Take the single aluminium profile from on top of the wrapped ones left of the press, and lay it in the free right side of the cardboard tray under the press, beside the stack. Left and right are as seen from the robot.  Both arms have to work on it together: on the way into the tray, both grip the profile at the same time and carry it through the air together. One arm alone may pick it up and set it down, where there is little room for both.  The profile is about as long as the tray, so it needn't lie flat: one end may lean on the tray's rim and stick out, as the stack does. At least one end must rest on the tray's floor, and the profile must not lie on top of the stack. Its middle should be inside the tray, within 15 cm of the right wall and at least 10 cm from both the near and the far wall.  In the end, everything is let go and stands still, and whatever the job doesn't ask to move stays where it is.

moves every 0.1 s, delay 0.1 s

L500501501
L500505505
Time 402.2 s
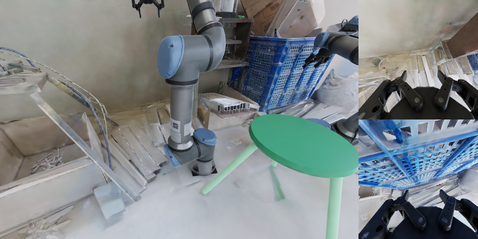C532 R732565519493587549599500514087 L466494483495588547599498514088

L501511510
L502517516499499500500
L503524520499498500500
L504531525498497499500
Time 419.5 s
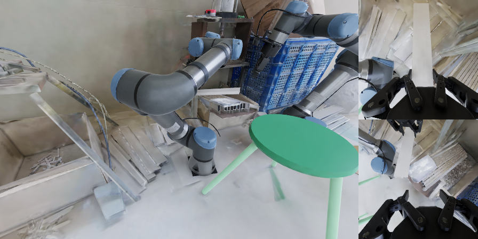C532 R602561452472595512538499593087 L530589467480597511545499589060

R490499495500498499500 L510497497500495499490
R490499496 L509496498500496499490
R492499496499498500500 L508497499500496499490
R494499496 L507497499499497500490
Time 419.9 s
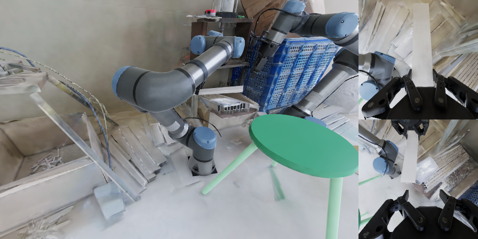C532 R599560450472595512536499593087 L533588466480597510540499592060

R495499497499498500500 L506498499499497500490
R495499498 L505498499
R494499497 L505498499500498499490
R495499497500499500500 L505499499500498499490
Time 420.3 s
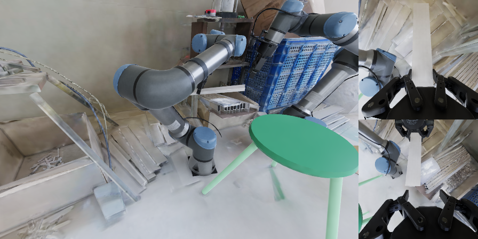C532 R597560449472595511535500594087 L535588465480598508537500593060

R495500497 L504499499
R496499498 L504499499500498500490
R496499498 L503498499
R496499498500499500500 L504498499500498500490
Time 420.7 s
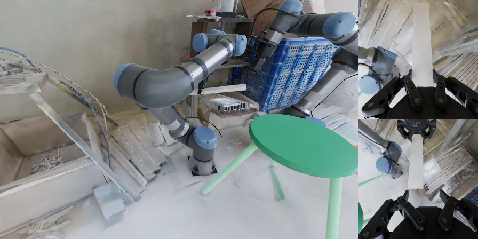C532 R595560448472595510534500594087 L536587465480598508535500594060

R496499498 L503499500
R497499499 L503499500
R497499498 L503499500499499499490
R497499499500499500500 L503499500
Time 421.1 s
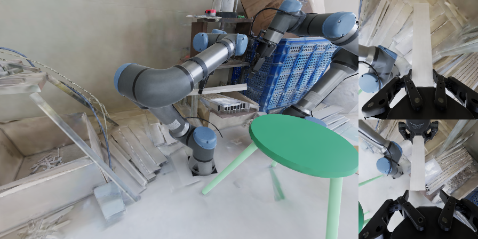C532 R594560448472595510533499594087 L537587465480598508534499594060

R497499498 L503499500499498500490
R497499499 L502499500
R497499498 L503499499
R496499498499499500500 L502499499500499499490
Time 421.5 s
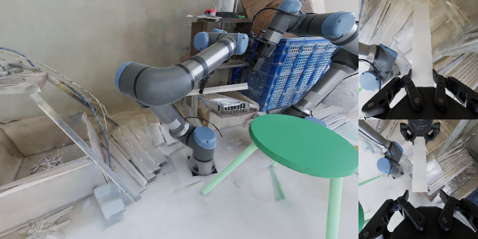C532 R593560447472595510532499595087 L537587464480598506532500595060

R497499498 L503499499
R497500499 L502498500
R498499499 L502498500
L501499500
